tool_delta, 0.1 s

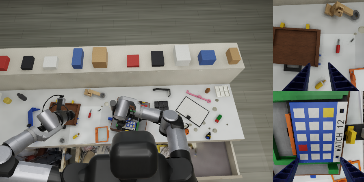R -88 1249 349, 1 100 0, -19 0 -98, 80. L -421 1147 377, -1 86 51, 100 0 3, 37. Camera 1341, 1 91 42, 100 -1 0

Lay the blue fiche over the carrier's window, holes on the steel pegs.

R499501505500500500459 L500500500500500500499
